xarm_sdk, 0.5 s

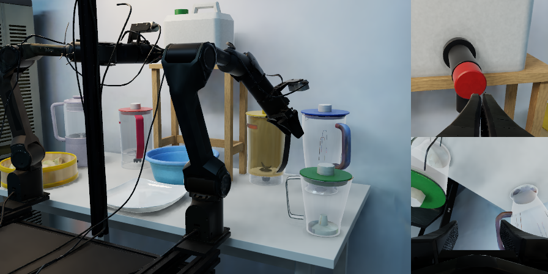R 270 -415 227, 37 -50 -78, 76 64 -6, 60. L 311 16 436, 97 -23 0, -23 -97 0, 0. Camera -817 -725 421, 87 46 -18, 47 -88 -1
right.set_servo_cartesian([269.6, -414.8, 227.0, -175.9, 38.4, 132.7])
right.set_gripper_position(510)
left.set_servo_cartesian([310.6, 16.0, 436.1, 29.9, -89.8, 136.5])
left.set_gripper_position(0)

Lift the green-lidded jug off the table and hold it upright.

right.set_servo_cartesian([205.0, -413.1, 192.3, -176.2, 39.4, 121.0])
right.set_gripper_position(501)
left.set_servo_cartesian([310.6, 16.0, 436.4, 27.5, -89.8, 139.0])
